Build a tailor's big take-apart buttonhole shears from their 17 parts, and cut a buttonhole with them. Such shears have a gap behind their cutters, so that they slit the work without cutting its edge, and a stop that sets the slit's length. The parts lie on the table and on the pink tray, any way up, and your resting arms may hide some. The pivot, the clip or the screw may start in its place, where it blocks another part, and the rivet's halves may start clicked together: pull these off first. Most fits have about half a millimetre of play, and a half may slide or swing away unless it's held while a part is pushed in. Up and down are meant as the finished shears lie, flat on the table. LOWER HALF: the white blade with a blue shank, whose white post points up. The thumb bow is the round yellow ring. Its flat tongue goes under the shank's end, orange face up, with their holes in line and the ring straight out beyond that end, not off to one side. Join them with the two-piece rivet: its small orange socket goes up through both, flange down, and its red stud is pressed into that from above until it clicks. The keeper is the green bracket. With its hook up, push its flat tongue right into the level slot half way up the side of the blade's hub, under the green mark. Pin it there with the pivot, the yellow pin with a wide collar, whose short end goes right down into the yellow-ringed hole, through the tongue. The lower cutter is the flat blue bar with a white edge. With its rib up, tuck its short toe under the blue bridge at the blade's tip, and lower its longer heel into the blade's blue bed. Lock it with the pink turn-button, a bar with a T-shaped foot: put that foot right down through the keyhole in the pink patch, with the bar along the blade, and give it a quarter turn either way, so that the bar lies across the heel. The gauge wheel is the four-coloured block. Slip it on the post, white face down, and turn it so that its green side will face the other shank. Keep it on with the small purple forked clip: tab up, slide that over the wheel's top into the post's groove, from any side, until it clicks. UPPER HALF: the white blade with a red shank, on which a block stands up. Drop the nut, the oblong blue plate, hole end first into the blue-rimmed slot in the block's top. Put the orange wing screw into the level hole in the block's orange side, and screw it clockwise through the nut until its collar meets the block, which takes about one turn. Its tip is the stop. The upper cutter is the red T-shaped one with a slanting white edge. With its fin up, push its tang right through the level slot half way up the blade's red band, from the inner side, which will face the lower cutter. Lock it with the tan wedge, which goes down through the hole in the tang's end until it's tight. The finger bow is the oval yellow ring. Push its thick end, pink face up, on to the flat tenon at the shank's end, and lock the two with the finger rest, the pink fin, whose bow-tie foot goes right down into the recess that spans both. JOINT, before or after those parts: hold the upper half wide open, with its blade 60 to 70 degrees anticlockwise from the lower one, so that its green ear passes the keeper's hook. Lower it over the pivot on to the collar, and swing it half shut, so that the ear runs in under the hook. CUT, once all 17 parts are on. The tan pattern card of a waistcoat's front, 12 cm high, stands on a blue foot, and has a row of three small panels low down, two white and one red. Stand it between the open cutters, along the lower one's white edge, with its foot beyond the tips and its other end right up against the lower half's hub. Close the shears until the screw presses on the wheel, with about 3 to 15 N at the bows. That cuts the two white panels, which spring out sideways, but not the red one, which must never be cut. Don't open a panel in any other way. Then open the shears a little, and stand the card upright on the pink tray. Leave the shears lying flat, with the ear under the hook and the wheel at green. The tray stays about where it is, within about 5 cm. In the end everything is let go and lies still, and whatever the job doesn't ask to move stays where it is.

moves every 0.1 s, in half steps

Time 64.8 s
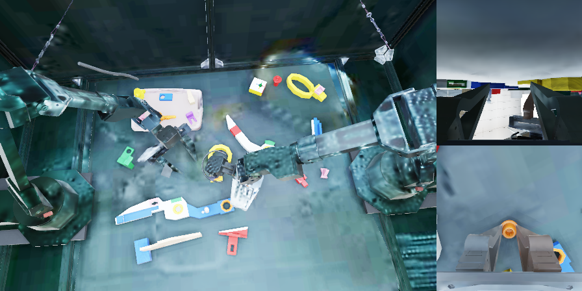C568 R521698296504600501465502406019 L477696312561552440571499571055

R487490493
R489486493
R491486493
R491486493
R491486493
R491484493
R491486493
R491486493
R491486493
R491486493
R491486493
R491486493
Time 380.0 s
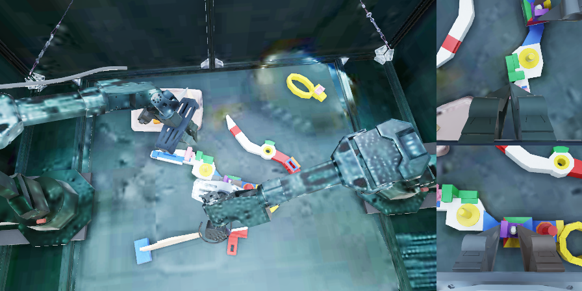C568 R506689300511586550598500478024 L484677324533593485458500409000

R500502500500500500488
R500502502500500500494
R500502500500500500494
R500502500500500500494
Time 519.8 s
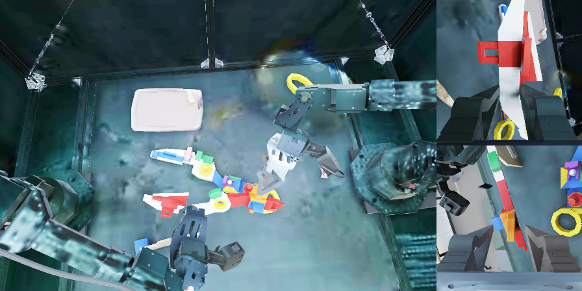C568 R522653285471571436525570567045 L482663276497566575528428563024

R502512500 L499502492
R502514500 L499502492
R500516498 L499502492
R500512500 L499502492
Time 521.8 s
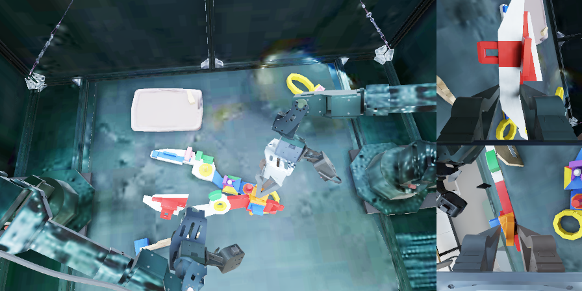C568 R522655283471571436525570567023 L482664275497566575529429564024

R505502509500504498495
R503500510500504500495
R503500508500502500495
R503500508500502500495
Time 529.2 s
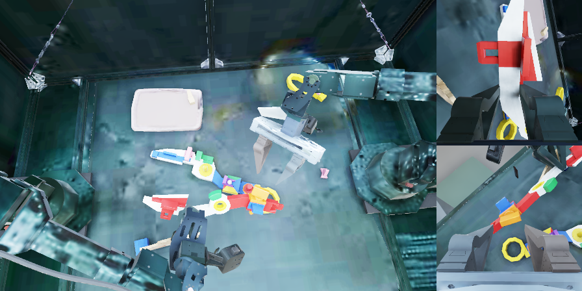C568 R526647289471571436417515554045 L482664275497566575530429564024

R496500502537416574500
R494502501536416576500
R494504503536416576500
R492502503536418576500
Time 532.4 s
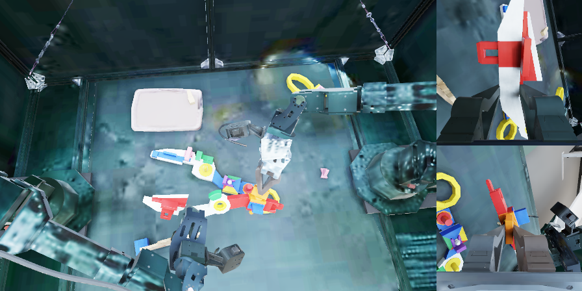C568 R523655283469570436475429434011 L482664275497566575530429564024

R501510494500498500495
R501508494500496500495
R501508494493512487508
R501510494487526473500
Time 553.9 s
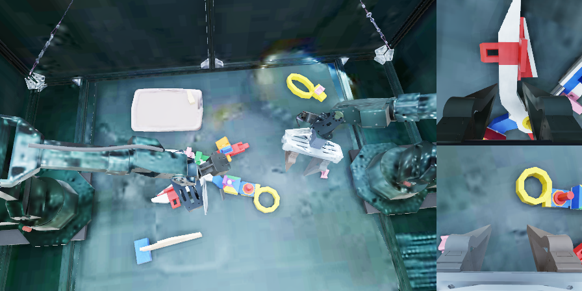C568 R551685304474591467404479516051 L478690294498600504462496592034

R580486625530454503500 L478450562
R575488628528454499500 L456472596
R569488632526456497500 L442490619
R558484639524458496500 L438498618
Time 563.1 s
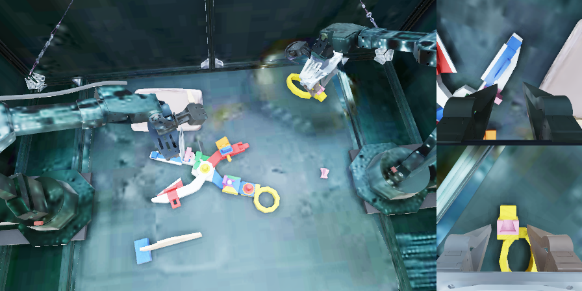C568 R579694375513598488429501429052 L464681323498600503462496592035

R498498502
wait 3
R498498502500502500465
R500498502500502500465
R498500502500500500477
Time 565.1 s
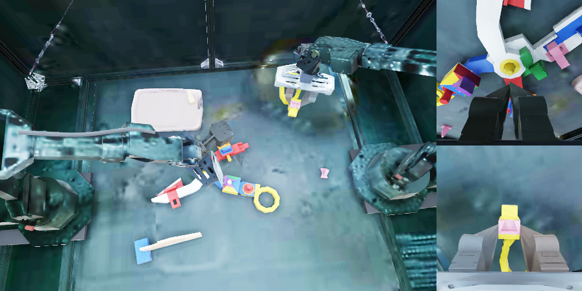C568 R554681354498600496403499526029 L492685310527594520442500581000

R420500417493588511490 L494538497
R420502417491590511490 L490532497
R420508417487590511490 L490522497
R422514418485590511490 L490518495
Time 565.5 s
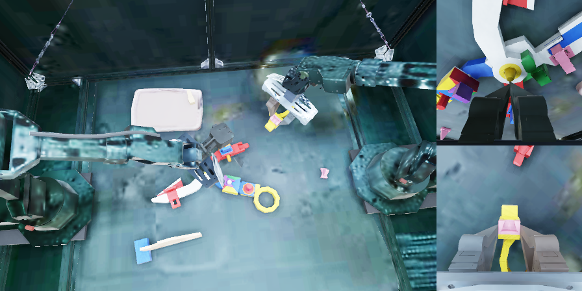C568 R539680340488599496435495576029 L493688310529593521442500582000

R438534433485574507490 L488516495
R455556447485556505490 L486514495
R481568472490530499490 L486512497
R497570486494512495490 L486512495
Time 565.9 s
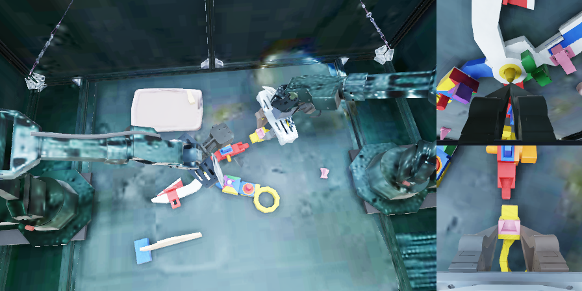C568 R530686333481598495461497592029 L493688310529593521442500582000

R507552493497504494490 L488514495
R509534495496502496490 L488512495
R509522493 L488512497
R509520493497500494490 L486512495
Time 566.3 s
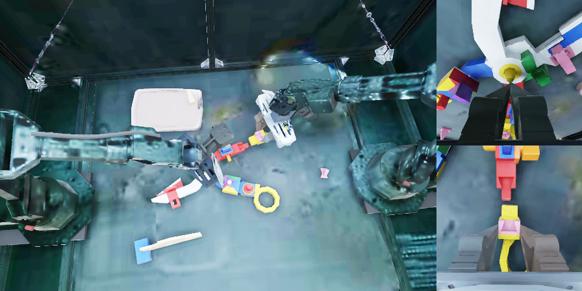C568 R530689333481598495463498593029 L493688310529593521442500582000

R509518495499500494490 L486512495
R511520495499500494490 L486514495
R509516495 L486512495
R509516495497500494490 L486512495
R509516495497500494490 L488512497
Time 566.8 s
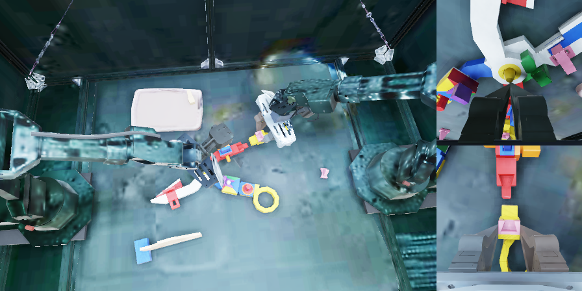C568 R530690333481598495463498593029 L492689310528594521442500581000

R509518495 L492510495
R509518495 L496506498
R506518497 L498502498
R506516497
R508516497
R506516497
R506516497
R506516497
R506514497
R506516497
R506516497
R506516497
R501518494498498496490 L502506502
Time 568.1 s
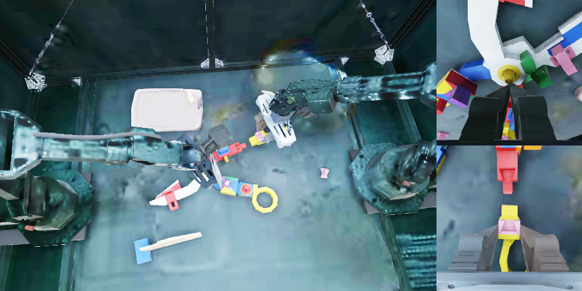C568 R530690333482598495463498593029 L491689310527594520442499581000

R493520493 L504508502
R489520493498496498490 L506510503
R487518493 L506508505
R488518495 L504510504
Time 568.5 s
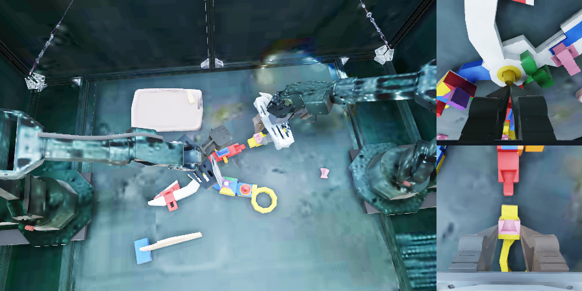C568 R529692332482598494462499592029 L491691310527594520442499581000

R492522495498496498490 L500516500
R494522495 L500518500
R496518496 L502514500
R496514498 L500514502
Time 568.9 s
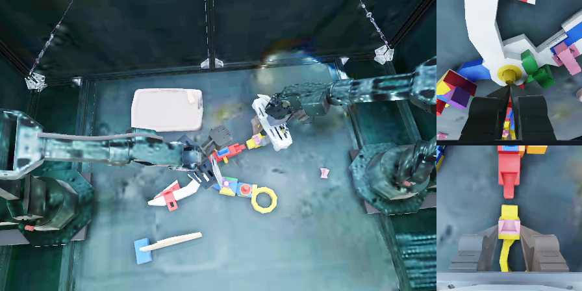C568 R528693332482598494460499592029 L492691310528594521442500581000

R498510498 L498514502
R498510498 L500514500
R498508498 L498514500
R498508498 L498514500
R498510498 L498514502
R498510498 L498514500
R498510498 L498514502
R498510496 L498514500
R498510498 L498514502
R498510498 L498514500
R498506498 L498514502
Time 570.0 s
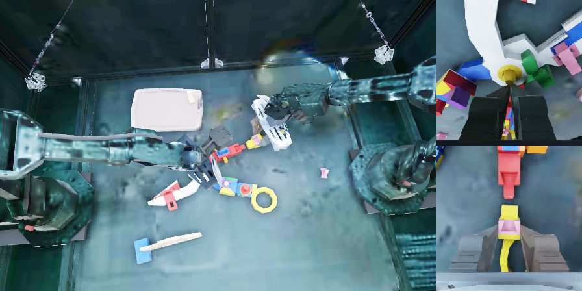C568 R528694332482598493460499592029 L492691310528594521442500581000

R498506498 L498514500
R498506498 L498514502
R498506498 L498514500
R500508496 L498514500
R500504498 L498514500
R500504498 L498514500
R500504498 L498514500
R500504498 L498514500
R500504498 L498514500
R500504498 L498514500
L498514502
L498514500
R496504498 L498514502
R493508493 L498514502
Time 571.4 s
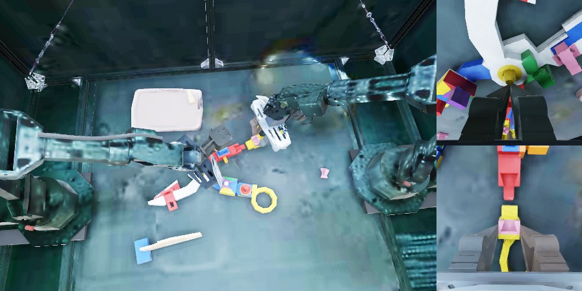C568 R528694332483598493460499592029 L492691310528594521442500581000

R489508491 L498514502
R487506489 L498514502
R485508488 L498514500
R485506486 L498514500
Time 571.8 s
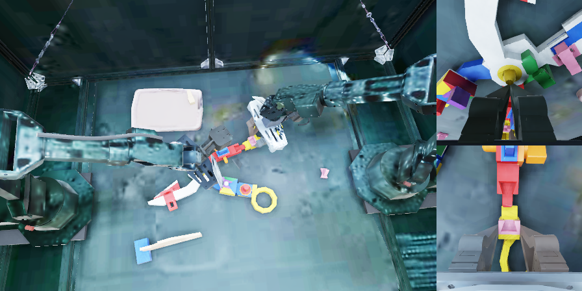C568 R525694331482598493460499592029 L492691310528594521442500581000

R491506489 L498514500
R491506489 L498514502
R489506487 L498514500
R491506489 L498514502
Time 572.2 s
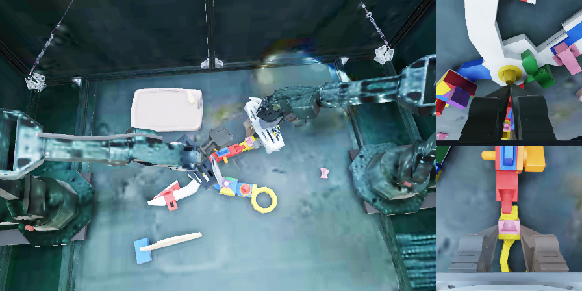C568 R523694330482598493460499592029 L492691310528594521442500581000

R497506490 L498514500
R503506492 L498514502
R503506492 L498514502
R503508492 L498514502
R503506492 L498514502
R503506492 L498514502
R503506492 L498514500
R503506492 L498514500
R503506492 L498514500
R503506492 L498514500
R503506492 L498516500
R503506492 L498514500
R503506492 L498514500
R503506492 L498514500
R503506492 L498514500
R503506486 L498514500
R502504482 L498514500
R504506482 L498514502
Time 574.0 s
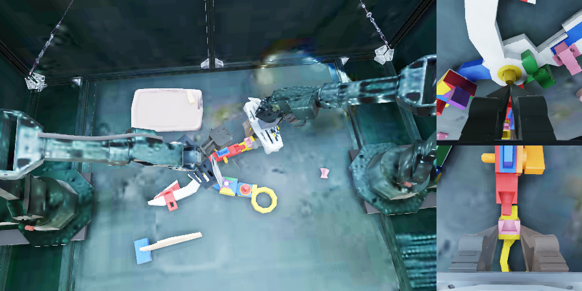C568 R522694330482598494460499592029 L492691310528594521442500581000

R504506484 L498514500
R504506484 L498514500
R503504486 L498514500
R505506488 L498514500
R505506488 L498514500
R505506488 L498514500
R505506488 L498514500
R505504488 L498514500
R505506488 L498514502
R505506488 L498514500
R505504488 L498514500
R505506488 L498514500
R503504488 L498514500
R503504488 L498514500
R505506488 L498514500
R506506484 L498514500
R506506483 L498514500
R504506482 L498514500
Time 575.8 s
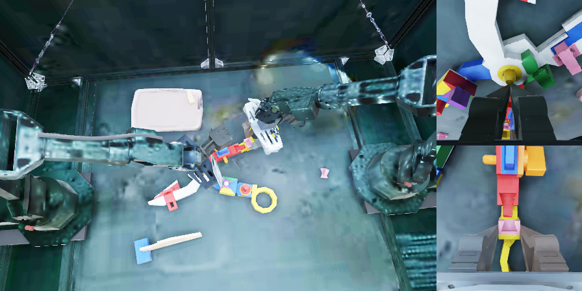C568 R522694330482598494460498592029 L492691310528594521442500581000

R506506483 L498514500
R500506482 L498514500
R494506479 L498514500
R494506479 L498514500
R492506479 L498514500
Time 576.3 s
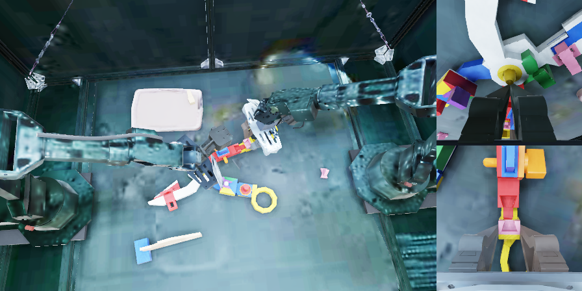C568 R521695329482598494460498592029 L492691310528594521442500581000

R488506479 L498514500
R492506479 L498514500
R494506481 L498514500
R499506486 L498514500
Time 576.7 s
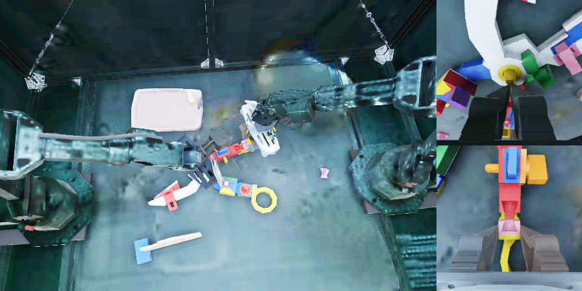C568 R520695328482598494460499592029 L492691310528594521442500581000

R501506488 L498514500
R501506488 L498514500
R501506488 L498514500
R501506488 L498514500
R501506486 L498514500
R501506486 L498514500
R501506486 L498514500
R501506486 L498514500
R501506486 L498514500
R501506486 L498514500
R501506486 L498514500
R501506486 L498514500
R495506485 L498514500
R490506483 L498514500
R490504483 L498514500
R490504483 L498514500
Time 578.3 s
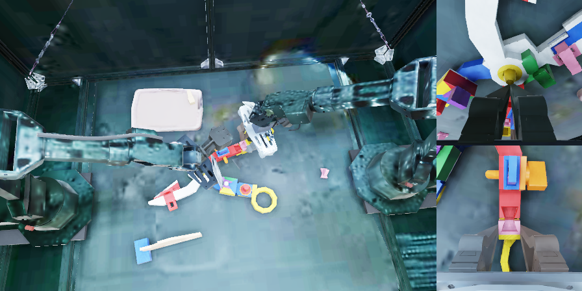C568 R518695327482598494460499592029 L492691310528594521442500581000

R488504481 L498514500
R490504481 L498514500
R494504483 L498514500
R493504485 L496514502
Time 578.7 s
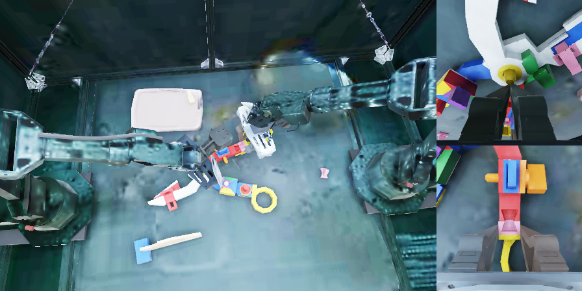C568 R518695327483598494461499592029 L492691310528594521442500581000

R494504483 L498514500
R494504483 L498514500
R494504483 L498514500
R496506483 L498514500
R496506483 L496514502
R496506483 L498514500
R496504483 L498514500
R496506483 L498514500
R496506483 L498514500
R496506483 L498514500
R494504483 L496514502
R494504483 L498514500
R496504483 L498514500
R497502492 L500490500
R500500498500500500490 L502468502500500500500
R500500498500500500514 L495442512
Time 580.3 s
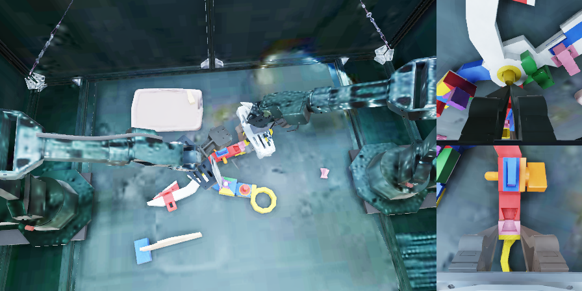C568 R518695327483598494461499592029 L491691310526594520441499581000

R500500498500500500513 L494418523
R500498498500500502509 L473428566503500492500
L453450606501498492500
R504480500 L432472630501494492500
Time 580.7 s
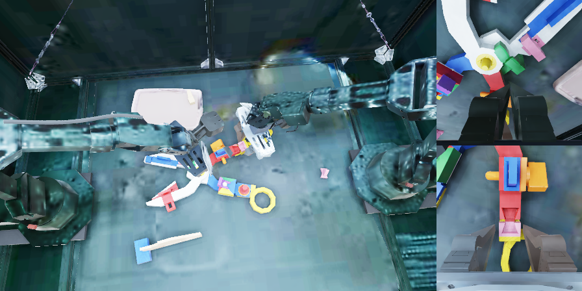C568 R517695327483598494460499592040 L483683319524595518443499582000

R506462501 L428480631503494492500
R514442499498496498500 L445476605505496490500
R518426500498490498500 L460472580505496490500
R559436492493468493500 L483474549505498490500
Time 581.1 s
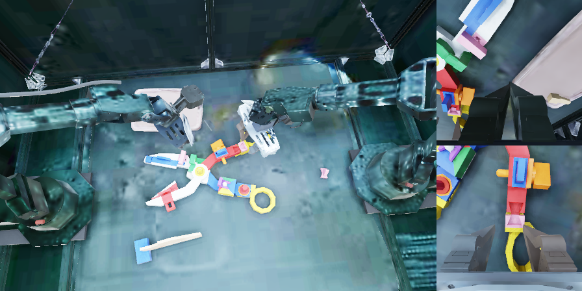C568 R519689325486599492457502590040 L473682333525595519442499581000

R596450484485448488500 L497476528505498492500
R627470481477440490491 L504480519505500494500
R639484476471440491491 L504480517505500494500
R643492475464442500494 L506480517505500492500
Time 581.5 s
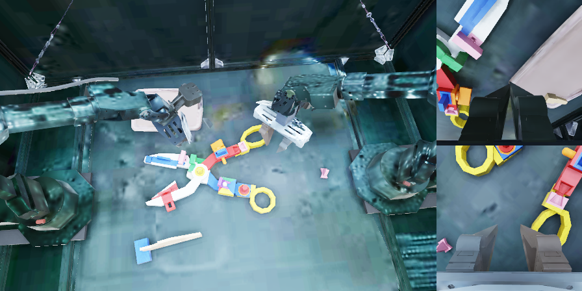C568 R540683321498596473422516561032 L472682335525595518442499581000

R642498470461442508500 L506480517505498492500
R636502472460448518500 L506480519505498492500
R632506469459452526500 L506480519505498492500
R617516472463460530500 L506480519505498492500
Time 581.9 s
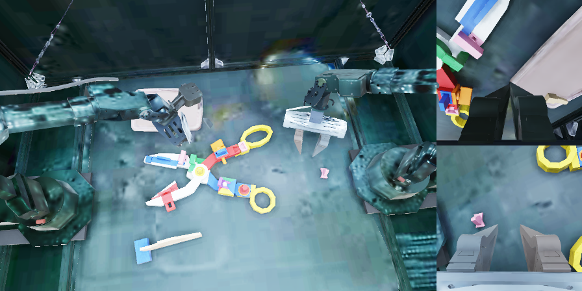C568 R562683316499587450404513524032 L472682335525595518442500581000

R607522473464466533500 L504480519505498494500
R577532478473478525500 L504480519505498494500
R554538481480490516500 L506480519505498492500
R530528483487498505500 L506480519507498493500
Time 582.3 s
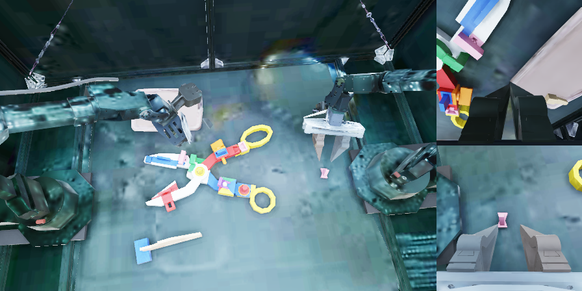C568 R574687313494578438400499509032 L472682334525595518442500581000

R517514488492502499500 L506480519507498493500
R511506491 L506480519505500492500
R511504491 L506480517505500494500
R509504491 L504480519505498494500
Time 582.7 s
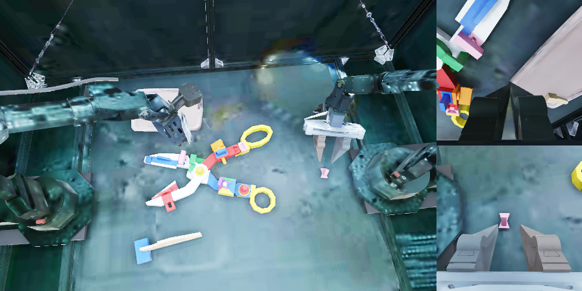C568 R574688313494578437400499508032 L472682334525595518442500582000

R509504491 L506480519505498492500
R509504491 L506480519505498492500
R511504491 L506480519505498492500
R511504491 L506480519505498492500
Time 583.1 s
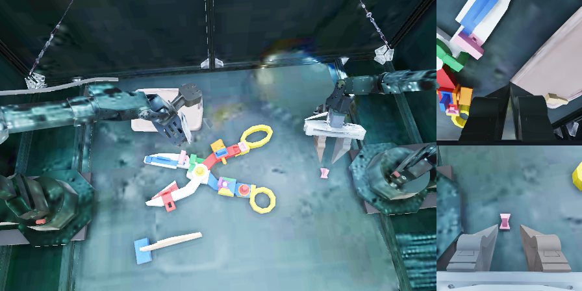C568 R575688312494577437400499509032 L472682334525595518442500582000

R507502495 L506480519507498493500
R507502495 L506480521507498493500
R507502495 L506480519505498494500
R507502495 L506480519505498494500
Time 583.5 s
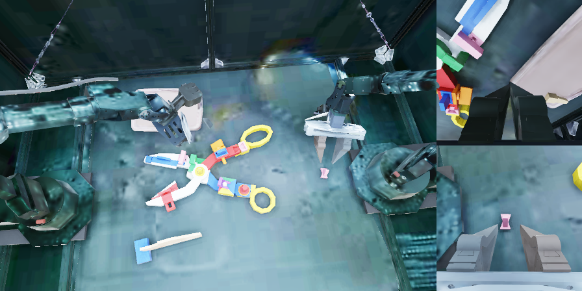C568 R575689312494577437400499509032 L472682334525595518442500582000

R506502497 L504480519505498494500
R504502496 L506480519505498492500
R504500496 L506480519505498492500
R504500496 L506480519505498492500
R504500496 L506480519505498492500
R504500496 L506480519505498492500
R504500496 L506480521507498493500
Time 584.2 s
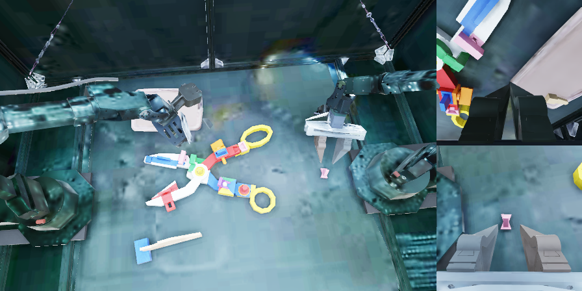C568 R575689312494577436400500509032 L472682334525595518442500582000

R504500496 L506480521507498493500
L506480519505498492500
R504500496 L506480519505498492500
R504500496 L504480519505498494500
R504500496 L506480519505498494500
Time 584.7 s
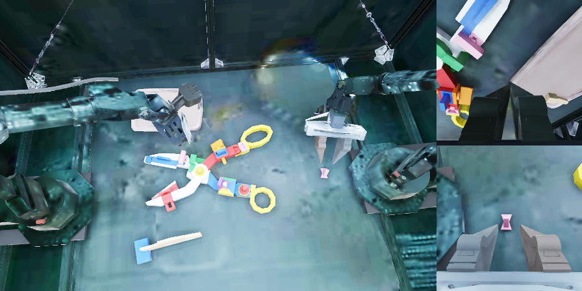C568 R575689312494577436400500509032 L472682334525595518442500582000

L504480519505498494500
L506480519505498492500
L506480519505498492500
L506480521507498493500
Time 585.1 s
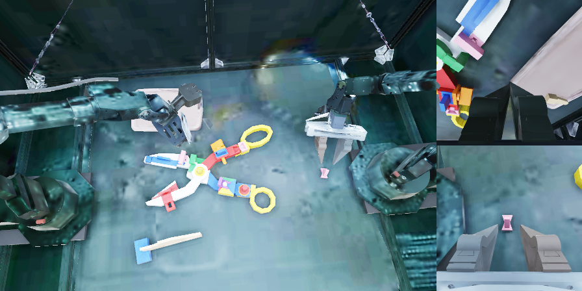C568 R576689312494577436400500509032 L472682334525595518442500582000

L506480521507498493500
L506480519505498492500
L504480519505498494500
L504480519505498494500
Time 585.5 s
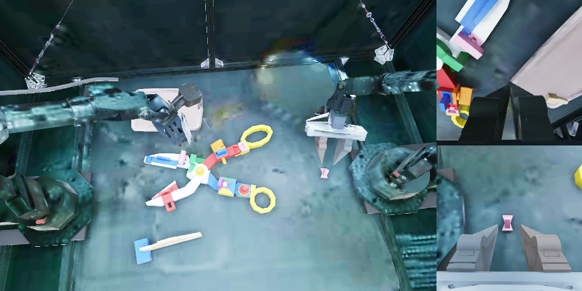C568 R576689312494576436400500509032 L472682334525595518442500582000

L533482515505502494500
L561482512505506494500
L586484507504510496500
L596486502504510498500
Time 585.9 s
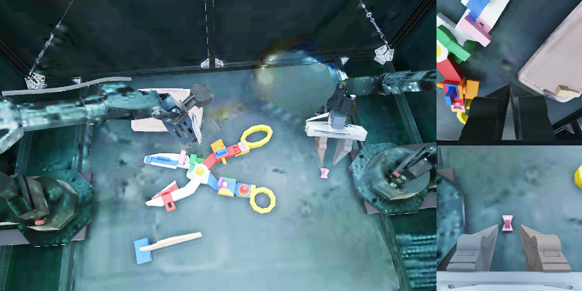C568 R576689312494576436400500509032 L479682334525595517445499583000

L596486502502510498500
L572484505502506496500
L572484507502506496500
L582486508502508496500
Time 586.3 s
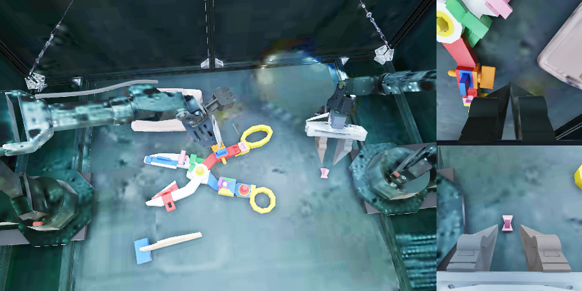C568 R576689312494576436400500509032 L493683332523596515450499586000

L594486504502510496500
L574484502503506494500
L574484504505506494500
L584484505505508494500
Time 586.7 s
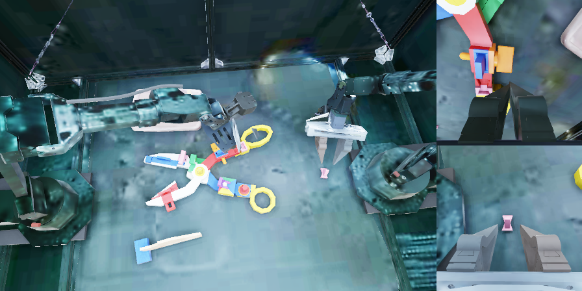C568 R576689312494576436400500509032 L505684331522597513454498589000

L590486503502508496500
L586488505502508496500
L574488506503508494500
L563486509505508494500
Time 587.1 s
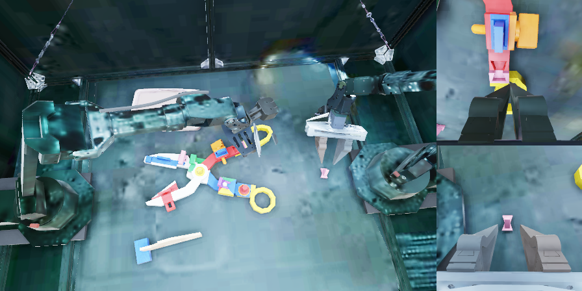C568 R576689312494576436400500509032 L516686329521597512458498591000

L555484510505506492500
L545480511505504492500
L535482512503504492500
L529484513503504492500
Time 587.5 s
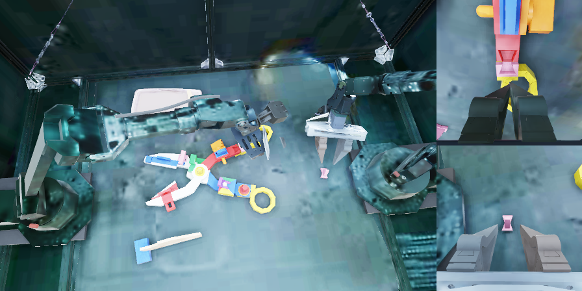C568 R576689312494576436400500509032 L521689328520597511460498592000

L527486513503502492500
L525486513505502492500
L525486513505502492500
L525484513505502490500
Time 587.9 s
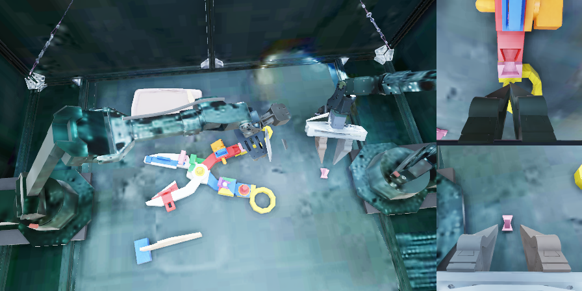C568 R576689312494576436400500509032 L523691328520597511461497592000

L523480512505502490500
L521480512503502490500
L519474514503500490500
L519472514505500490500
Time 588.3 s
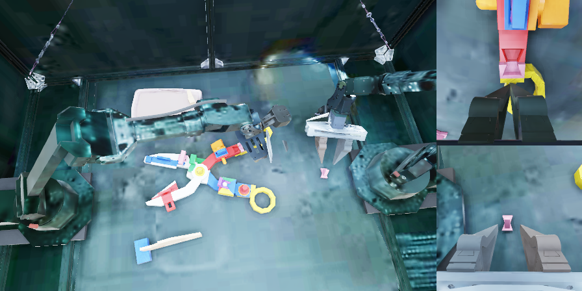C568 R576689312494576436400500509032 L524692328520597511462498592000

L516470516505500490500
L517470514505500490500
L516470516503500490500
L516470516503500490500
L516470516503500490500
L514470516505500490500
L514470518505500490500
L514470516505500490500
L514470516503500492500
L514472516503500492500
L514470516505500490500
L514470516505500490500
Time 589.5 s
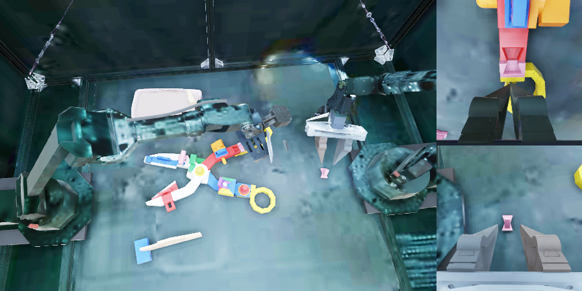C568 R576689312494576436400500509032 L524692328520597511462497592000

L514470516505500490500
L512472515503500492500
L512472515503500492500
L511478513503500490500
